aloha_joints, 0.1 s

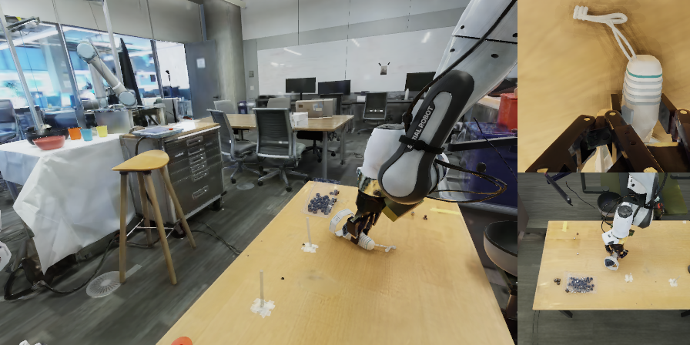R joints -17 36 -3 -128 3 174 5, 534 -202 21, 15 -8 -99, 44 90 0, 36. Camera 469 504 469, 47 -82 -33, -88 -48 -5
[-0.289, 0.632, -0.058, -2.229, 0.044, 3.039, 0.080, 0.43]

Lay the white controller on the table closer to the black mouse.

[-0.287, 0.622, -0.059, -2.233, 0.044, 3.034, 0.081, 0.00]
